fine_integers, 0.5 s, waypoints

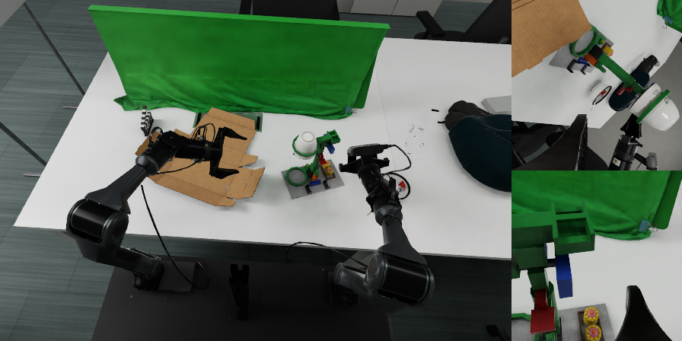R 372 -325 212, 91 8 -41, 14 -98 13, 36. L 321 53 229, 31 -79 -52, 71 -17 68, 100. Camera -167 -20 934, 52 2 -85, 7 -100 2
37167,-32474,21191,25885,3025,16950,3562,32053,5255,22893,18582,10332,-1630,9980

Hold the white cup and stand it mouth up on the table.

35288,-26192,21556,26667,5847,18214,3463,33981,-55,22893,17032,11163,-5058,9980
